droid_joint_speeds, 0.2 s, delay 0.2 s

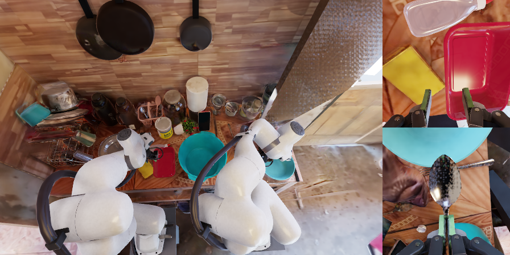R joints -64 -51 49 -166 53 112 51, 298 -331 173, 6 20 -98, -97 26 0, 8. L joints -9 -19 13 -168 -8 149 10, 330 271 110, 1 -14 -99, 4 -99 14, 48. Camera -91 28 1210, 49 0 -87, -5 -100 -2

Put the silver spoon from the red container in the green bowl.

[-0.46, 0.64, -0.12, 0.21, -0.28, 0.14, -0.45, 1.00, 0.03, -0.05, -0.03, -0.03, 0.03, 0.01, -0.04, 0.47]
